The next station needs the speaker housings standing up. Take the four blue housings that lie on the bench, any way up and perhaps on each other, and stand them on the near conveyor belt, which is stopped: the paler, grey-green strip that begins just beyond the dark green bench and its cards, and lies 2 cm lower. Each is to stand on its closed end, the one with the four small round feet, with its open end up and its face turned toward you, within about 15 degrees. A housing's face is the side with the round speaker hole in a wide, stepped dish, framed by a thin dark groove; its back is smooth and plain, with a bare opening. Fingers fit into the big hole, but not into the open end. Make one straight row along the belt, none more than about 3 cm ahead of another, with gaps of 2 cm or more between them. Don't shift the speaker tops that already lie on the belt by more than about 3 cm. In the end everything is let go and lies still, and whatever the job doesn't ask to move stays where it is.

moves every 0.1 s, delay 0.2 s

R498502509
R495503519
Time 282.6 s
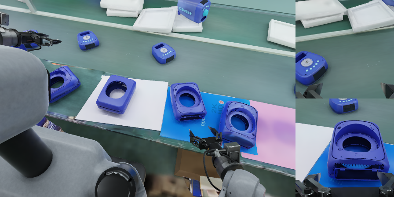C558 R560675318485556581598499518088e525648180 L386640419539557573588499453088e312581287

R489507532494500499500e534478514
R487510540489500497500e550467523
R484513539487499496500
R486511536489500497500
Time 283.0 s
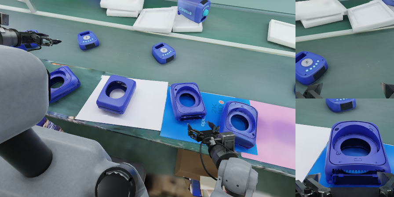C558 R558678329488563577599499516088e536641186 L386640419539557573588499453088e312581287

R486515535490501498500
R485517536491501498500e541453548
R483519539494501499500
R482520542497502501500
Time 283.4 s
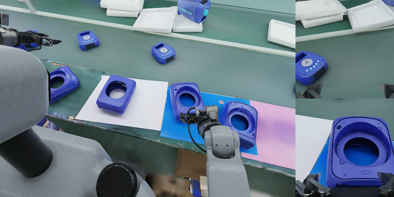C558 R552683345492573568599498514088e554624202 L386640419539557573588499453088e312581287

R485519532501502503500
R490516521504501503500
R497511508502501502500
R499505501
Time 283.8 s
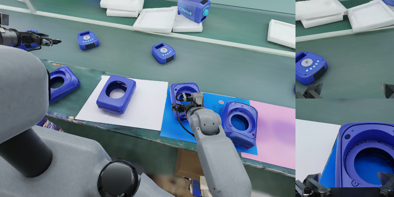C558 R546689358491571569599500512088e563621216 L386640419539557573588499453088e312581287

hold
hold
R500507507
R498514515
R496518518501500500500
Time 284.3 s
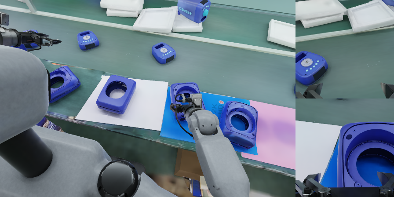C558 R546691360491571570599501512088e565621219 L386640419539557573588499453088e312581287

R497518518
R499518516e508510520
R499516516e507510519
R501513516
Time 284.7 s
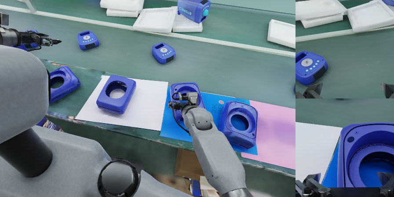C558 R544699367491571570599501512088e568623227 L386640419539557573588499453088e312581287

R500513516
R500515515500501500467
R500517514499501500467
R500515512499500500476
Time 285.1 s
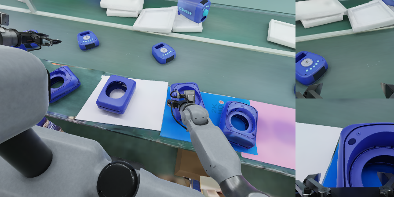C558 R543704373491570571599501512079e570625234 L386640419539557573588499453088e312581287

R500512511500500500493
R501507505500500500460
R501504501500500500460
R501501500500500500460
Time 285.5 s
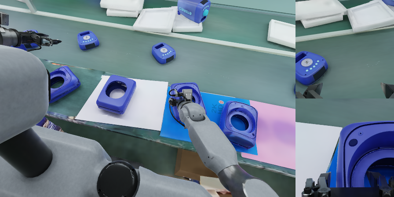C558 R543708377491571570599501512045e572626240 L386640419539557573588499453088e312581287

R500501500500500500466
R500501500500500500466
R500501500500500500466
hold
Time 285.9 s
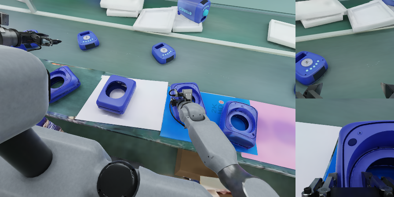C558 R543708378491570570599501512034e572626240 L386640419539557573588499453088e312581287

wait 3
R500490499
R500479499
R498475508501494495490
R495475518503488489490
R494482522503483485490
R496487523503480483490
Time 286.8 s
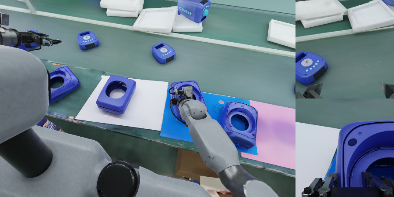C558 R542703379491572569598494520034e572626241 L386640419539557573588499453088e312581287

R496489525503479481490
R497489525503479481490
R495490525502479481490
R496491526502480481490e501488530
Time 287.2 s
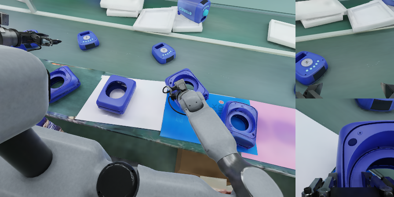C558 R539701387488573567582469549034e573625250 L386640419539557573588499453088e312581287

R494490529503480481490e499485532
R496490529502480480490
R495491529502480480490
R494491530502480480490
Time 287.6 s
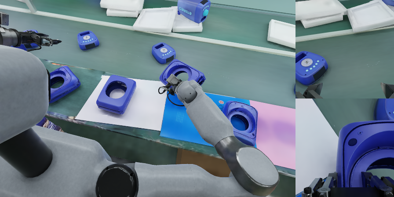C558 R537700395488575565556451567034e572622261 L386640419539557573588499453088e312581287

R494492529501480480490
R494491530502480479490
R495491530502481479490
R494493529501481480490
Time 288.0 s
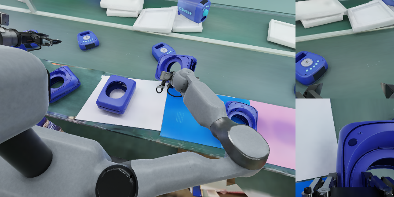C558 R534699407492578562511439578034e569617277 L386640419539557573588499453088e312581287

R494493529501481479490
R495492528502482479490
R494492527502482479490
R494493527501481479490
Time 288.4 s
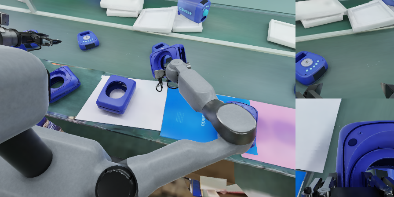C558 R531699417498579561470441575034e564612290 L386640419539557573588499453088e312581287

R494494526501481479490
R496493525502482478490
R495494523502482478490
R493494522501482479490
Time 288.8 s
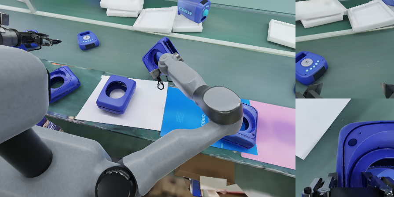C558 R529700426506578562434457562034e557607301 L386640419539557573588499453088e312581287

R494494522501482479490
R494494522502482479490
R494495520502483481490
R494496519501485482490
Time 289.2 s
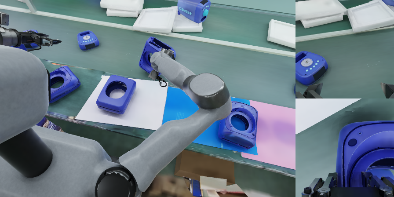C558 R526700434513575565410482540034e549603310 L386640419539557573588499453088e312581287

R496496516502489487490
R496496513502492491490
R500496507501497496490
R498495504
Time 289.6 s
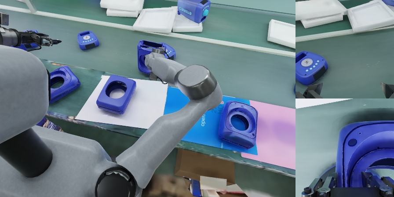C558 R524701439516572568403499524034e544601315 L386640419539557573588499453088e312581287

R498494503
R498494503
R498494503
R498494504
R498494503
R499495503
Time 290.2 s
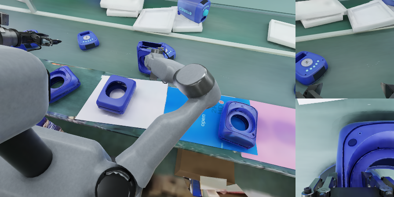C558 R524701439517572568403502523034e543601316 L386640419539557573588499453088e312581287

R499498501
hold
hold
hold
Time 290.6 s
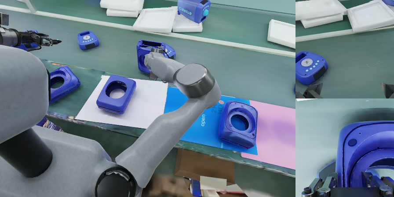C558 R524700440517571568403501523034e543601316 L386640419539557573588499453088e313579287

R500504500 L495503495497500501500
R500509500 L491506491494499501500
R500510500 L486510491487498503500e524466499
R501508500 L485515491481498505500e538452509
R501507500 L480517495478498508500
R501508500 L481519496477499507500
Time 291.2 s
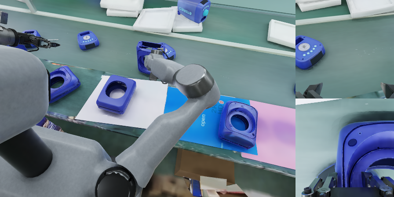C558 R524702440516571569403501523034e543602317 L382644414536571561589494455088e320571289

R501506500500499499527 L481519498479499506500e572450532
R501503500500499499527 L478521497481499507500e585453536
R502503498500500499524 L469530495482501508500
R502504497499500499508 L464537494482503508500
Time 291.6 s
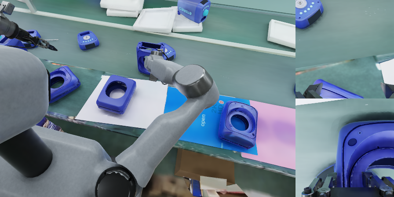C558 R523703441516570569402501522052e543602317 L377652410531588536589486457088e341556300

R500496488 L458546493487506507500e526507543
R497486481 L454549494493510506500e510514537
R493472471 L455548493501513503500
R489466462 L460543495509516500500
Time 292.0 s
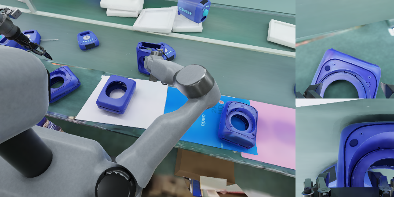C558 R524700438517570569403502522059e544599313 L362669407525595516585486450088e353554314

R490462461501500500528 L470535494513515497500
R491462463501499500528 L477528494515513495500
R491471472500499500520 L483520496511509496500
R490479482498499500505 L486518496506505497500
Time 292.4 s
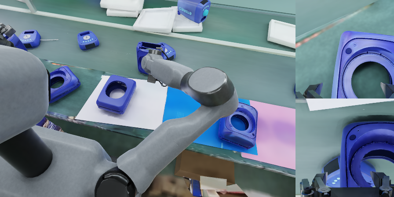C558 R521685423517569570403501523082e549591303 L349683407531591528571497430088e343560315

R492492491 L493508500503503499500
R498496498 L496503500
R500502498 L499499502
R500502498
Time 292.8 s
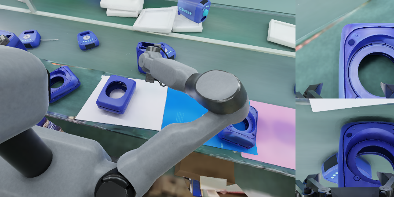C558 R519679419517570569402502522087e551587298 L345687406535589530568499427088e336564313

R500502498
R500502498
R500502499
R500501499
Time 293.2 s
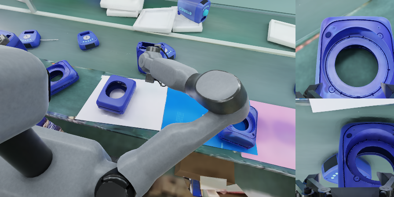C558 R519679419517570569402502522087e551587298 L345687406535589531568499427088e336564313

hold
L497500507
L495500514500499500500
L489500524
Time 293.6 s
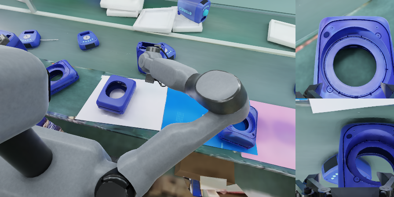C558 R519679419517571569402502522087e551587298 L345687407535589530568499426088e336565314

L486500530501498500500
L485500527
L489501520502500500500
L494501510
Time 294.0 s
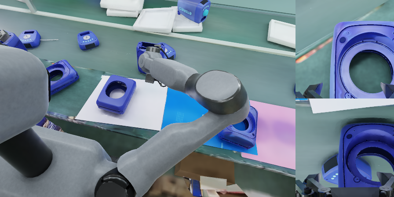C558 R519679419517571569402502522087e551587298 L341687417534589532569500427088e335568319

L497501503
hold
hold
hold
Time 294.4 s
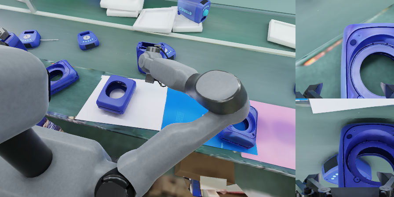C558 R519679419517571569402502522087e551587298 L339687419534588533568501427088e335571322

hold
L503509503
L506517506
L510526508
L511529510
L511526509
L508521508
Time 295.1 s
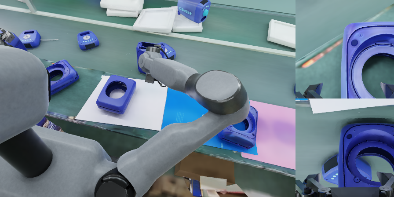C558 R519679419517571569402502522087e551587298 L342696422534588533568501427088e335574326

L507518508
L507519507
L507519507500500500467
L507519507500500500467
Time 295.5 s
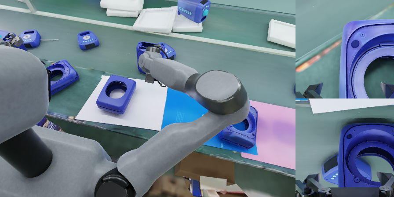C558 R519679419517571569402502522087e551587298 L345704425534588533568501427088e336579332

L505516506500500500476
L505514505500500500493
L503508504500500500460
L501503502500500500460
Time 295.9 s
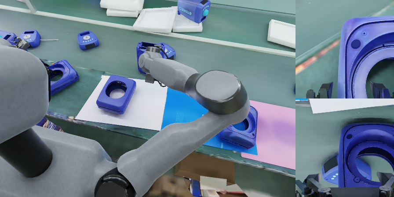C558 R519679419517571569402502522087e551587298 L348711428534588533568501427056e337583336

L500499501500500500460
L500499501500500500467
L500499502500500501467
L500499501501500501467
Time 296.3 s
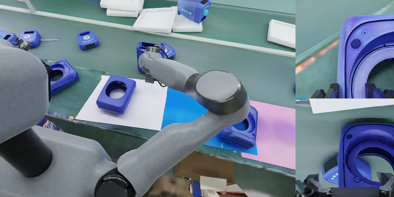C558 R519679419517571569402502522087e551587298 L348711428535588532568500427034e337584337

hold
hold
hold
hold
